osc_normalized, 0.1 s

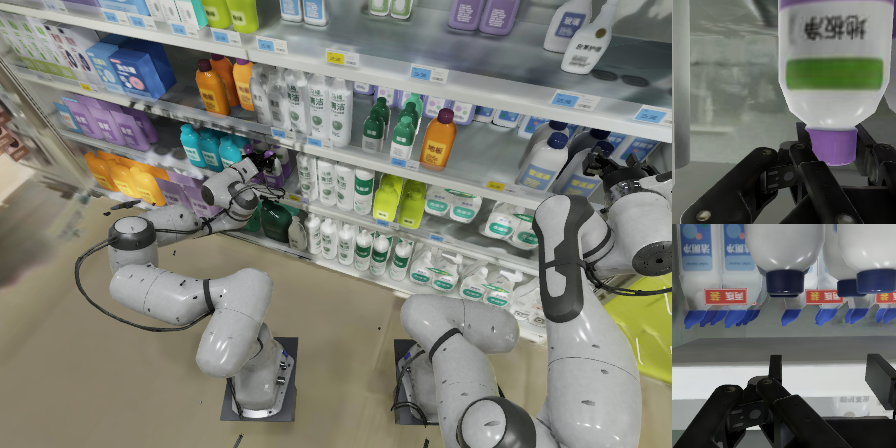R 306 -594 577, 93 -32 -21, 32 95 0, 65. L 739 304 175, 86 -43 -27, 45 89 0, 36. Camera -315 10 1140, 60 2 -80, 2 -100 -1

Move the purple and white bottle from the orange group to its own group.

[0.000, 0.000, 0.000, 0.000, 0.000, 0.000, -0.48, -0.007, -0.001, 0.018, 0.000, 0.001, -0.014, -0.30]
